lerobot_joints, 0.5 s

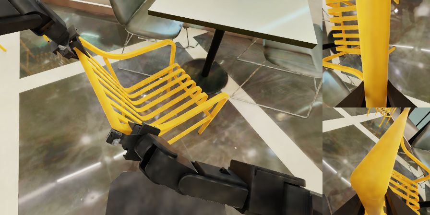R joints -13 12 74 -113 15 -12 53, 379 122 727, 67 60 -44, 74 -50 45, 27. L joints 85 -45 -105 67 -41 -37 51, 653 314 761, 9 -34 -94, -48 81 -34, 22. Torso joints 144. Base. Camera 217 22 1138, 49 0 -87, 0 -100 0
{"right_j1.pos": -13.3, "right_j2.pos": 12.2, "right_j3.pos": 74.4, "right_j4.pos": -113.0, "right_j5.pos": 15.4, "right_j6.pos": -12.4, "right_j7.pos": 52.6, "right_grip.pos": 27, "left_j1.pos": 85.0, "left_j2.pos": -45.0, "left_j3.pos": -105.0, "left_j4.pos": 67.5, "left_j5.pos": -41.4, "left_j6.pos": -37.4, "left_j7.pos": 51.2, "left_grip.pos": 22, "t1.pos": 144.2, "forward.pos": 0.0, "left.pos": 0.0, "turn_left.pos": 0.0}

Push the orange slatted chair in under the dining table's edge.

{"right_j1.pos": -13.4, "right_j2.pos": 12.5, "right_j3.pos": 74.6, "right_j4.pos": -113.8, "right_j5.pos": 14.4, "right_j6.pos": -11.7, "right_j7.pos": 52.9, "right_grip.pos": 0, "left_j1.pos": 85.1, "left_j2.pos": -44.8, "left_j3.pos": -105.1, "left_j4.pos": 67.7, "left_j5.pos": -41.6, "left_j6.pos": -37.0, "left_j7.pos": 51.6, "left_grip.pos": 0, "t1.pos": 144.2, "forward.pos": -7.0, "left.pos": 24.3, "turn_left.pos": -2.8}
